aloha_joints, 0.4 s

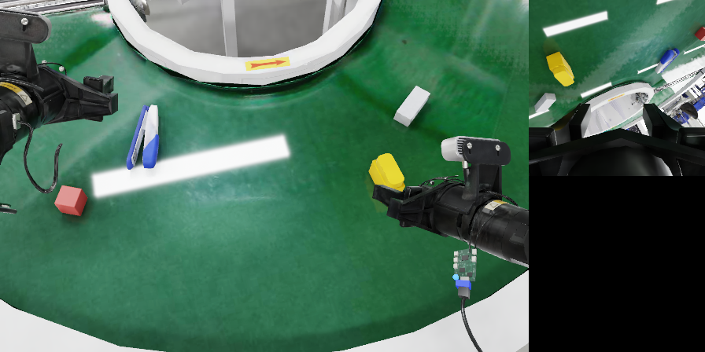R joints -1 70 -49 44 37 -24, 324 -203 213, 64 42 -64, -15 89 44, 61. L joints -12 94 -98 -1 48 4, 457 204 324, 76 -17 -63, 24 97 4, 74. Camera 35 6 829, 47 -4 -88, -9 -100 0
[-0.208, 1.647, -1.714, -0.025, 0.845, 0.066, 0.87, -0.010, 1.230, -0.855, 0.766, 0.652, -0.412, 0.72]

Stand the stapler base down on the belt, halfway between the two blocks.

[-0.213, 1.851, -1.936, -0.014, 0.941, 0.041, 0.86, -0.010, 1.496, -1.044, 0.927, 0.757, -0.513, 0.71]
